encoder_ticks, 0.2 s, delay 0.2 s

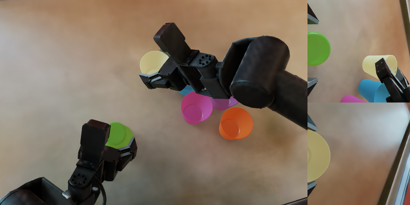R joints -24 -30 44 -106 -47 51 -13, 460 -20 100, 53 48 -70, 64 -77 -5, 78. L joints 16 45 -26 -134 43 45 22, 308 112 89, 59 -37 -71, -49 -87 4, 83. Camera 158 53 869, 26 -6 -96, -24 -97 0
1776,1708,2550,838,1508,2633,1902,78,2233,2557,1757,519,2540,2558,2302,83

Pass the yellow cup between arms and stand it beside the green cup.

1882,1713,2366,811,1303,2576,1928,67,2306,2521,1989,474,2798,2551,2227,83
